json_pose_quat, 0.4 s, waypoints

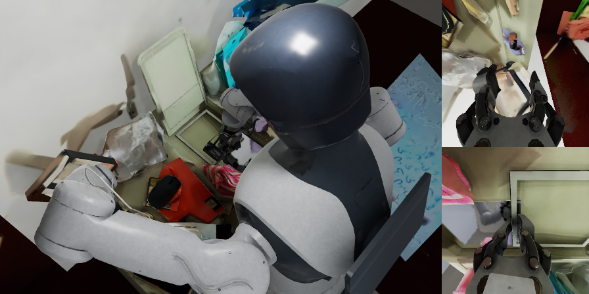R 388 -183 14, 0 17 -98, 100 0 0, 9. L 462 292 184, 27 0 -96, 0 100 0, 59. Camera -123 400 1319, 35 -38 -86, -73 -69 0
{"right": {"position": [0.388, -0.183, 0.014], "rotation": [0.061, -0.705, -0.704, -0.062], "gripper": 0.009}, "left": {"position": [0.462, 0.292, 0.184], "rotation": [0.137, 0.000, 0.991, -0.001], "gripper": 0.059}}

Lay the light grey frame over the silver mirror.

{"right": {"position": [0.386, -0.191, 0.037], "rotation": [0.060, -0.702, -0.707, -0.061], "gripper": 0.000}, "left": {"gripper": 0.060}}
